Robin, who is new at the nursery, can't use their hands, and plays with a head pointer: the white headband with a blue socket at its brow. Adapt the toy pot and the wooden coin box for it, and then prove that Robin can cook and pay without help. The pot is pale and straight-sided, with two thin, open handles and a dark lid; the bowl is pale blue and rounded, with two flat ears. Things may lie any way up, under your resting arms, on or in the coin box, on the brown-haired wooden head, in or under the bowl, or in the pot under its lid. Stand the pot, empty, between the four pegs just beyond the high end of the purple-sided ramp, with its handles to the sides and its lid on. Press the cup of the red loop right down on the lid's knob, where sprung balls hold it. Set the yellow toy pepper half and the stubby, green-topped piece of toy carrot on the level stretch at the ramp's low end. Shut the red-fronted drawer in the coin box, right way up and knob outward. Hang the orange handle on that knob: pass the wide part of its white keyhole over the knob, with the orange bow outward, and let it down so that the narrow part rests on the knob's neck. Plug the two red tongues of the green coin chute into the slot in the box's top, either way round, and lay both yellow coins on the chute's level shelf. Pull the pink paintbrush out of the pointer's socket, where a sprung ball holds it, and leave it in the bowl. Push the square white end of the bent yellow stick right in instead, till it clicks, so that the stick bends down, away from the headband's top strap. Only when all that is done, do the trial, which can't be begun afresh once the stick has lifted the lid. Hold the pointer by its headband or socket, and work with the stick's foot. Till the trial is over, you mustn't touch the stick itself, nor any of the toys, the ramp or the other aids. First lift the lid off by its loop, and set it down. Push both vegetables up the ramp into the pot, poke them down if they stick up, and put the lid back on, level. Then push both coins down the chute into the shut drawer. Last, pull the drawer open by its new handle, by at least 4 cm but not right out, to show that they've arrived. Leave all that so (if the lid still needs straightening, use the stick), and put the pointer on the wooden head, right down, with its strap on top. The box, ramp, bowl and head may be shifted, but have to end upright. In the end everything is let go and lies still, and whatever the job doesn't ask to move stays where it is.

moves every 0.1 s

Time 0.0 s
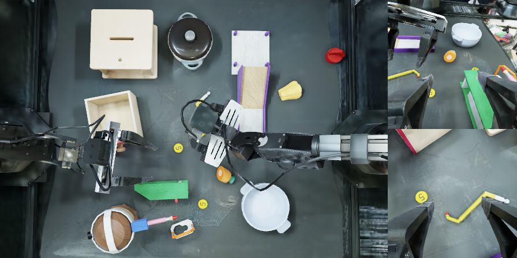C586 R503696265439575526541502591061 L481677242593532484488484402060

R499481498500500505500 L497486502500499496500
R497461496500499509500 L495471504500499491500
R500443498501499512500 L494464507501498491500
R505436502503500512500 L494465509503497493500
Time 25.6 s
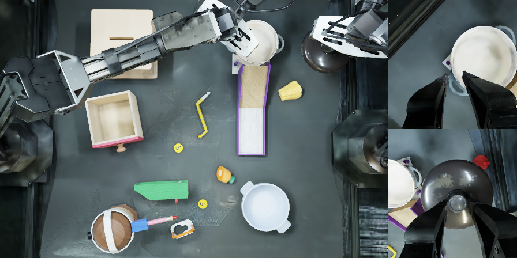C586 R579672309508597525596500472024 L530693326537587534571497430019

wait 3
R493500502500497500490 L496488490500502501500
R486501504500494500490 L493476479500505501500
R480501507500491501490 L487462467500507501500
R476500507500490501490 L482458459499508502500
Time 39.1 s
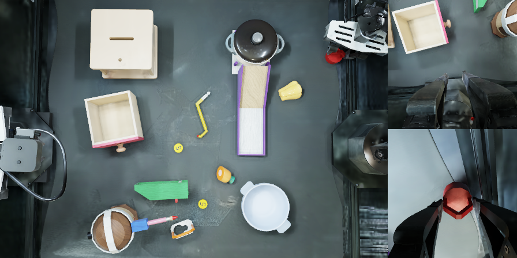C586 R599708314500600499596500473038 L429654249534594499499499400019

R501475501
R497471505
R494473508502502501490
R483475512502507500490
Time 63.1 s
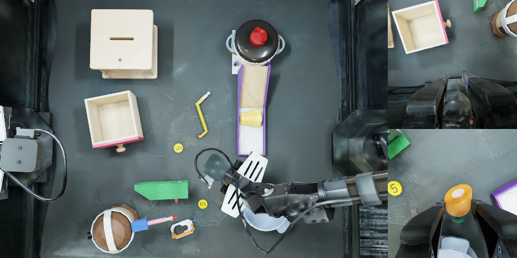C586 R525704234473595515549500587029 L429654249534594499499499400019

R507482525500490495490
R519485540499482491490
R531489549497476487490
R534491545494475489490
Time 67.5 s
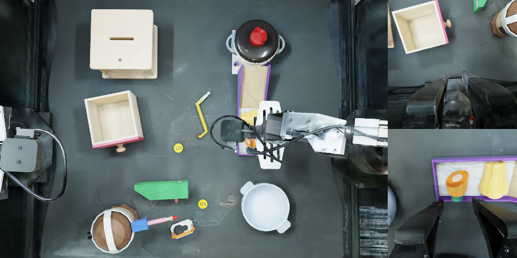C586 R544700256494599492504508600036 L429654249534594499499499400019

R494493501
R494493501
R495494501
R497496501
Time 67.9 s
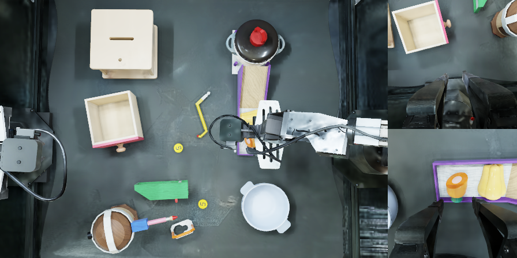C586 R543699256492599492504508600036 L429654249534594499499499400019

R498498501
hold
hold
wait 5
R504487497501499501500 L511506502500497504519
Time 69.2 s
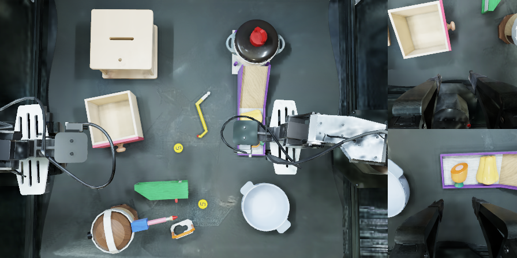C586 R547683254484599494503506600036 L440662251517598500508498400038

R532446488503496507500 L544534510498490514500
R538449489503497507500 L537534509499491512500
R543451491503498508500 L531531508499493509500
R544459494503499507500 L521525506499495506500
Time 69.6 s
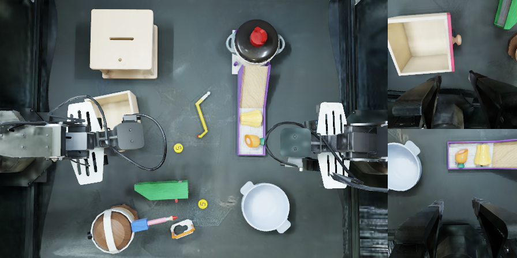C586 R559663251472596498501503600036 L452676253501600499517499401038

R545466495503498506500 L515520505499496503500
R541477497502499504500 L509519504
R536483498501499503500 L505521502
R522495499 L501514502
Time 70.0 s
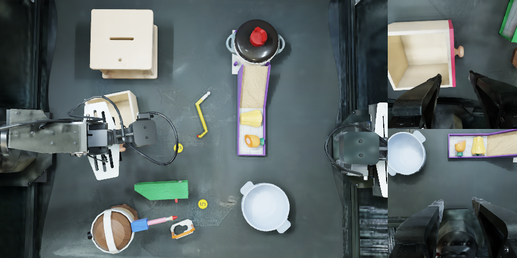C586 R573652250463593499500501600036 L455684254499600498519499402038

R510502499 L499506501
R503506499501500497500 L498500501
R501507499501500496500 L498499501
R500507498500499497500 L498498501
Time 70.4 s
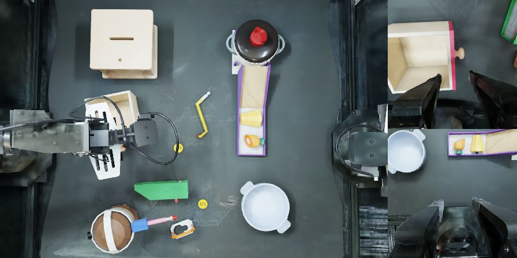C586 R575651250463593500501501600036 L455685254499600498519499402038

R499507499500499497500 L498498501
R500507499500499497500 L498498501
R499504500 L499498501
R500503500 L499498500
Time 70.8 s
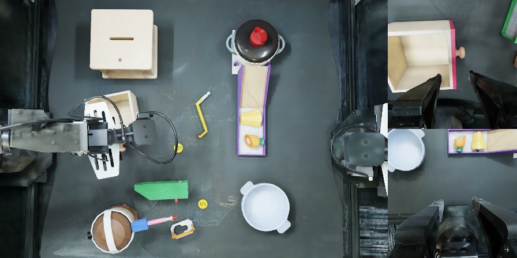C586 R575653250465594500501501600036 L455685254499600498520499402038

R500502500
hold
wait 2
L500512500
L500525500
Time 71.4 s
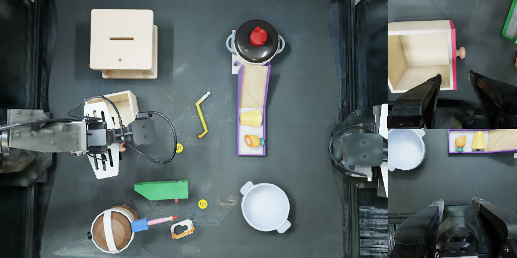C586 R575653249465594500500501600036 L455686254500600498520499402038

L500530500
L501528500
L501523499
L501519499
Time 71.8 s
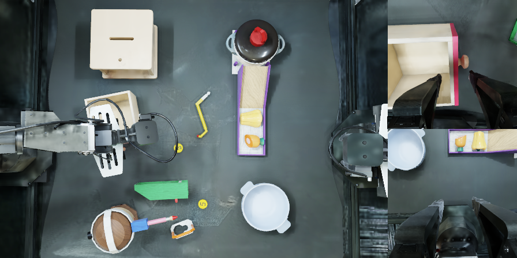C586 R575653249465594500500501600036 L455695254500600498520499402038

L500512499
L499507499
L499504499
L499502499
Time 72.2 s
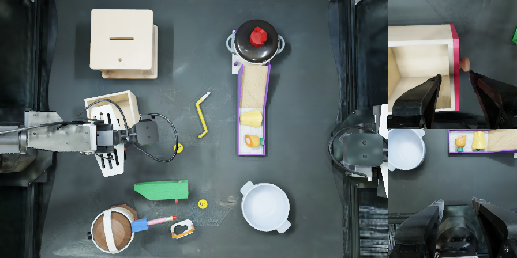C586 R575653249465594499500501600036 L455696254500600498520498402038

L499503499
L500502499
L500502498
hold
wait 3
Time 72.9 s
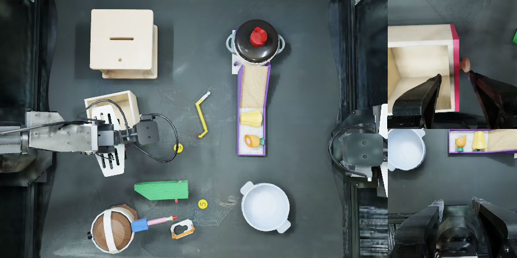C586 R575653249465594499500501600036 L455697254500600498520499402038

L500500500500501500463
L500500499500501500463
L500500499500501500477
L500500499500500500490
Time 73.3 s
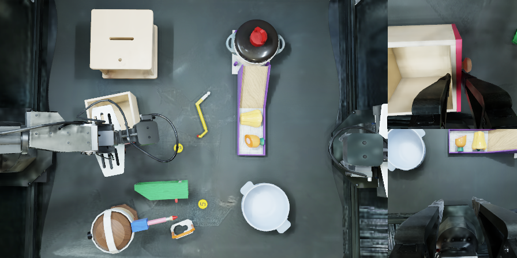C586 R575653249465594499500501600036 L455697254500600498520499402012

L500500500500500500489
L500500500500500500489
L500489500
L500478500
L504475504501505499490
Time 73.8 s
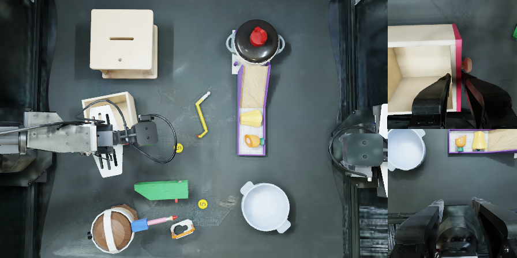C586 R575653249465594499500501600036 L453695254497600498519499402012

L509476510501508497490
L513487520502514497490
L516495529502517496490
L513505533502511497490
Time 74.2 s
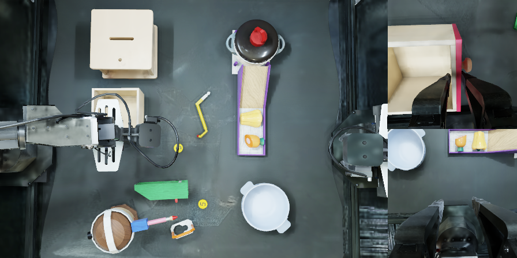C586 R575653249465594499500501600036 L456693259498600499500499400012

L509512531501504498490
L507507520
L505501512
L503498506
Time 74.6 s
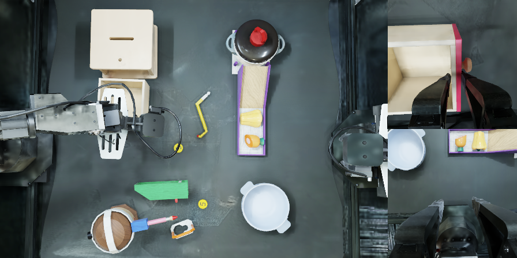C586 R575653249465594499500501600036 L457695264499600500497499400012

L502498505
L502497505
L503497505
L502497504
L502498503
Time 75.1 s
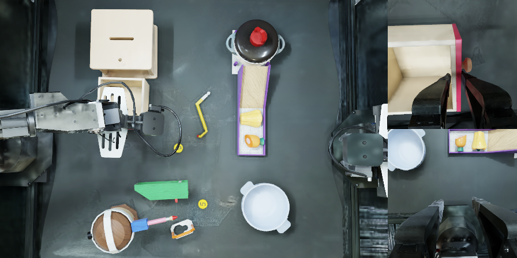C586 R575653249465594499500501600036 L457696265499600500498500400012

L502498502
L503497501
L502498501
hold
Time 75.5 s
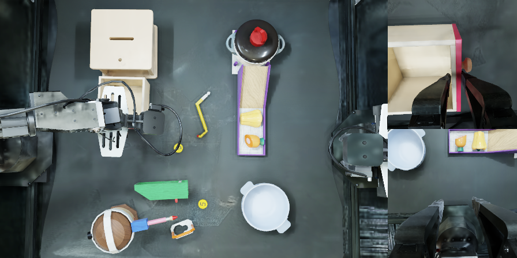C586 R575653249465594499500501600036 L458695265499600500498500400012

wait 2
L501499502
L501499504
L501500505501499500490
L500500506
L500501504
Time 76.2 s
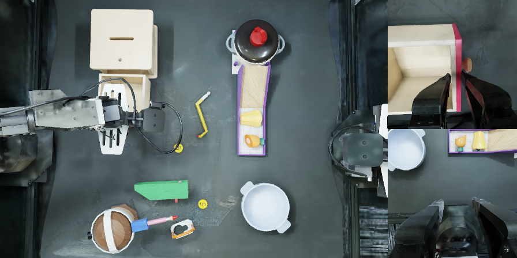C586 R575653249465594499500501600036 L458695267500600501498501400012

L500501502
L499502503
L500501505
L500501507
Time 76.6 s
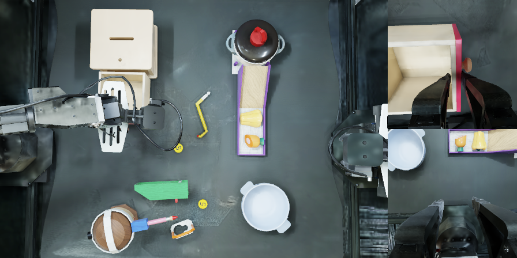C586 R575653249465594499500501600036 L458695268500600501499501400012

L499502506
L499502506
L500503506
L499503507
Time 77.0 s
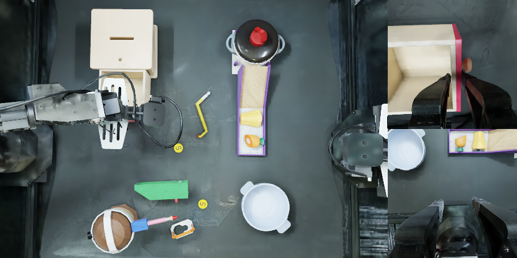C586 R575653249465594499500501600036 L458695270500600501498501400012

L499502509
L499502509
L500502509
L500503509
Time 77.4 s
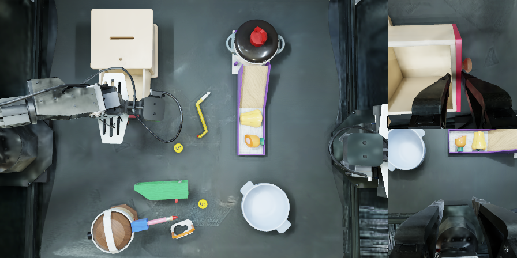C586 R575653249465594499500501600036 L458695273500600501498501400012

L500503509
L499503506
L499502503
L499502500
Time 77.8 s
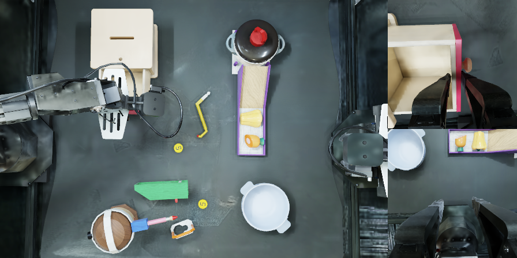C586 R575653249465594499500501600036 L458695275500600501499501400012

L500502500
L499503500
L499503499
L499502500
L499502499
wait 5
L500500502
L501500504
